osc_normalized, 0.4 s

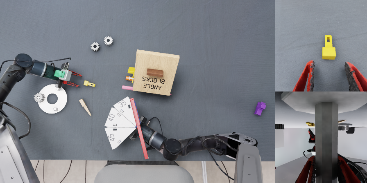R 266 68 79, 50 80 -33, -85 53 0, 24. L 447 284 36, -22 -77 -60, -96 28 0, 40. Camera 279 0 995, 11 1 -99, -2 -100 -1

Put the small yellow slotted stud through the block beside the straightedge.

[0.000, 0.000, 0.000, 0.000, 0.000, 0.000, 1.00, -0.006, -0.029, -0.027, 0.000, 0.000, 0.000, 0.18]
